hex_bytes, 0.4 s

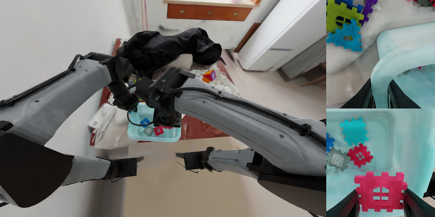R 33 402 112, 7 100 -4, 100 -7 -6, 53. L -133 430 188, 13 98 -13, 97 -16 -17, 20. Camera 552, 3 91 42, 100 -4 0

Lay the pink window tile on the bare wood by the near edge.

878D53845808869B658147FA7FF7FC7FF7F3800D33
